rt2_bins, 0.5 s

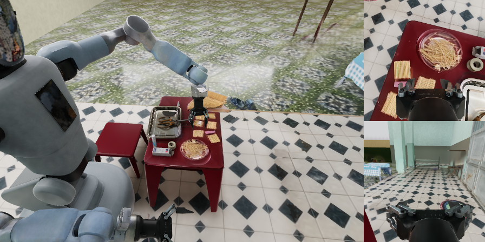R 543 -205 160, 96 15 -26, 16 -99 2, 103. L 546 348 67, 7 -30 -95, -97 -25 1, 67. Camera 521 -424 827, -7 73 -68, 100 9 0

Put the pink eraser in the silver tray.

0 128 128 128 128 128 128 0 175 157 126 136 130 123 86
